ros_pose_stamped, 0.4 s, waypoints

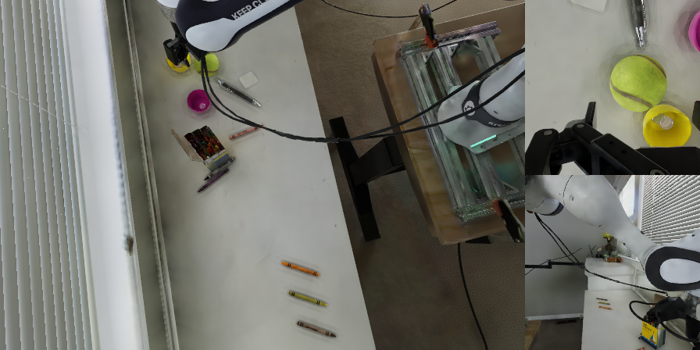R 618 -303 78, -1 -1 -100, 84 54 -1, 88. Camera 578 153 800, -4 -17 -98, -97 25 0
pose: {position: {x: 0.6179, y: -0.3035, z: 0.0783}, orientation: {x: 0.480, y: 0.877, z: -0.008, w: 0.000}}
gripper: {position: 0.0876}

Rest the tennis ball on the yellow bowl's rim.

pose: {position: {x: 0.6121, y: -0.2938, z: 0.0743}, orientation: {x: 0.490, y: 0.872, z: 0.001, w: 0.001}}
